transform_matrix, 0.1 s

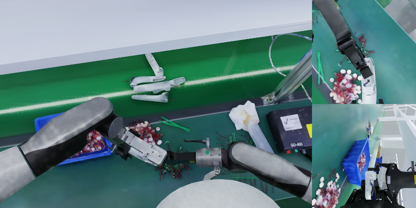R 303 38 156, 18 95 -24, 8 23 97, 18. L 350 102 152, -7 -21 -97, -78 62 -8, 47. Camera 117 62 1073, 37 -6 -93, -16 -99 0
right matrix: -0.981 0.075 0.181 0.303 0.194 0.231 0.953 0.038 0.030 0.970 -0.241 0.156; gripper: 0.018
left matrix: -0.616 -0.784 -0.071 0.350 -0.758 0.616 -0.214 0.102 0.211 -0.078 -0.974 0.152; gripper: 0.047

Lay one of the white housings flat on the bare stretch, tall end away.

right matrix: -0.981 0.075 0.181 0.303 0.194 0.231 0.954 0.037 0.030 0.970 -0.241 0.156; gripper: 0.000
left matrix: -0.615 -0.785 -0.075 0.348 -0.760 0.615 -0.211 0.102 0.212 -0.072 -0.975 0.145
